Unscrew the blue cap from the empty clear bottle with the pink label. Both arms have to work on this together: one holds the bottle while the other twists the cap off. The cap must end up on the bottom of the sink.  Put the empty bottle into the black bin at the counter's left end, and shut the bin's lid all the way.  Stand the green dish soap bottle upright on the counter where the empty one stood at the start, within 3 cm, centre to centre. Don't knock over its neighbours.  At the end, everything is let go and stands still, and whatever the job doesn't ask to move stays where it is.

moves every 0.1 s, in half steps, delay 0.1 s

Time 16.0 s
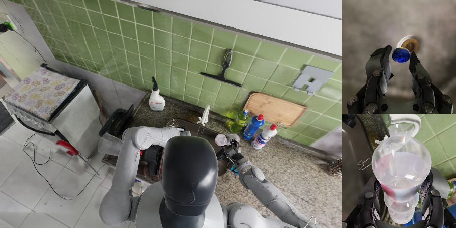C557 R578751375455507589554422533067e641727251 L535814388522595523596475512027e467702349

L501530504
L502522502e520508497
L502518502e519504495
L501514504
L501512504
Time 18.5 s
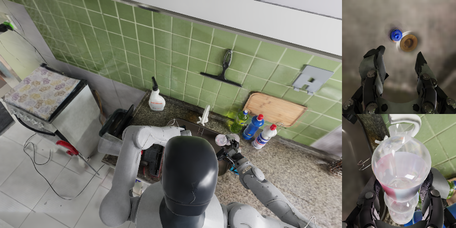C557 R578751375455507589554422533067e641727251 L534802385521595523596476512048e467691345

L503376481
L513376478509508495500e459426470
L521378477517514491500e459430466
L530390471522518487500
L534398473528522486500
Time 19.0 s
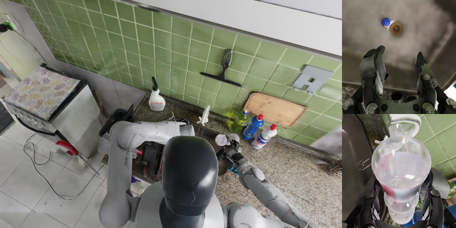C557 R578751375455507589554422533067e641727251 L538772380528591531595470502048e458673338

L536416470528524486500
L538428472528526484500
L536442472528526484500
L536446472528524486500
L536450472528524486500
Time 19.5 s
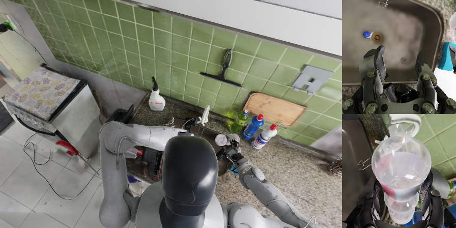C557 R578751375455507589554422533067e641727251 L547755374547576544588461473048e453664332

L537450474528524486500
L535452475528524486500
L537450474528524484500
L536450472528524484500
L534450473528524486500
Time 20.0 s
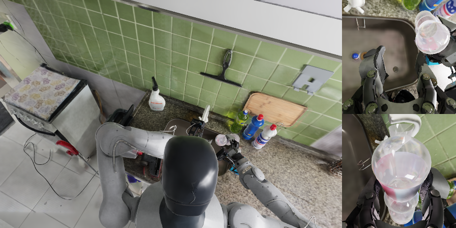C557 R578751375455507589554422533067e641727251 L556742368566556550574461445048e451661329

L534452473528524486500
L537452474528524486500e498500500
L520476485515514492500
L507494493
hold
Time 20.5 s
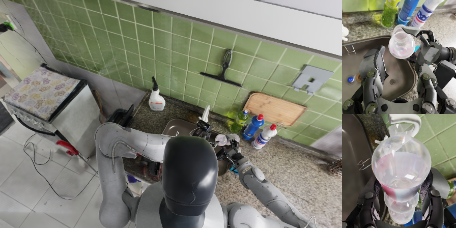C557 R578751375455507589554422533067e641727251 L562734364578541547561466429048e452661329

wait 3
L512512502
L523524505
L529534506
L530534510
L517522508498498502460
